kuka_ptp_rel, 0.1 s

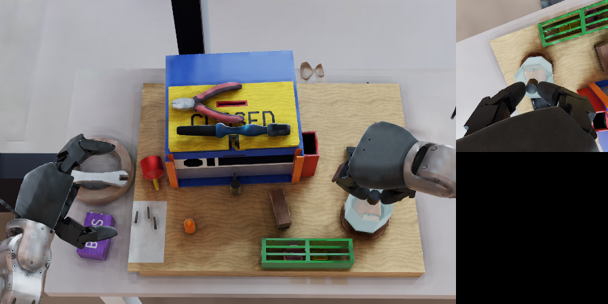R joints -65 -55 66 44 -34 -55 0, 334 -177 116, -6 -14 -99, 26 96 -15, 15, tips -11 65 125, -11 89 123, -47 34 57. L joints -2 47 -1 -6 -2 4 -4, 313 181 148, 24 -88 -41, 92 7 38, 95, tips 36 23 118, 36 134 125, 51 33 44. Camera 3 2 892, 45 3 -89, 4 -100 -1

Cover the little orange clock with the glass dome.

R: PTP_REL {A1 0.23, A2 0.21, A3 0.05, A4 0.15, A5 -0.44, A6 0.16, A7 -0.52}
R: GRIP(0.0)
